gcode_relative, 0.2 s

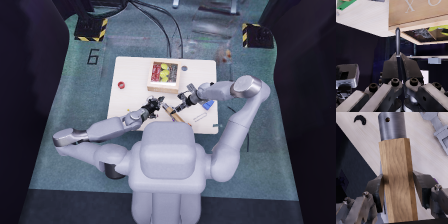R 366 -23 95, -24 62 -75, 57 -54 -62, 40. L 445 44 165, 69 -54 -48, 61 79 -2, 7. Camera -40 0 1374, 30 1 -95, 4 -100 0

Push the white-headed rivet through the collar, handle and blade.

T1 G91 G1 X0.0 Y0.0 Z0.0 A0.0 B0.0 C0.0 S0.0
T2 G91 G1 X-4.6 Y-19.3 Z-5.3 A-0.4 B-2.6 C-3.0 S0.0
